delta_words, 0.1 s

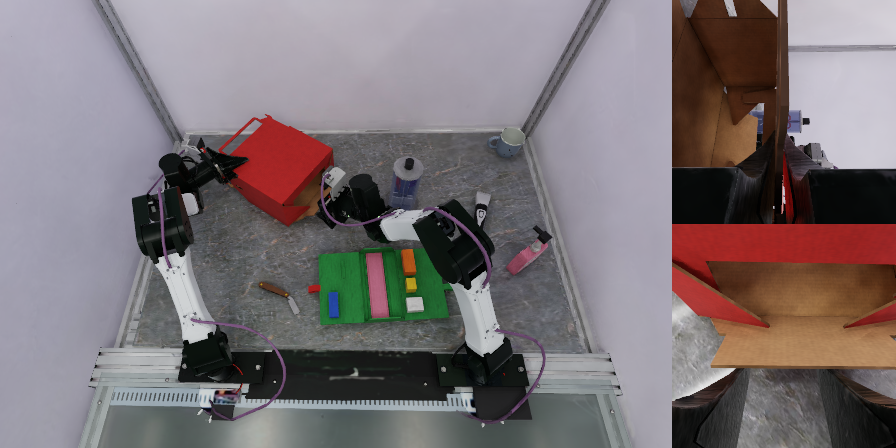R -66 921 584, -76 38 53, 58 3 81, 55. L -294 845 698, 75 1 66, 2 -100 -1, 2. Camera 970, -3 87 50, 100 4 0

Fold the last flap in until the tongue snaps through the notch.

R left 6 up 23 away 6 tipaway 3 tipleft 3 open 1 L right 2 near 1 cw 1 close 2
